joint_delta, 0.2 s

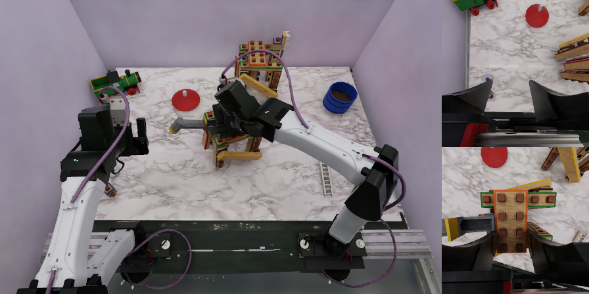R joints 51 100 95 -45 21 24, 319 10 203, 64 23 -73, 33 -94 -1, 63. L joints 0 52 54 -42 0 0, 267 312 207, 76 0 -64, 1 -100 1, 86. Camera -107 49 848, 48 -1 -88, -1 -100 0

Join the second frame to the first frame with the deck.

R498525509483485504459
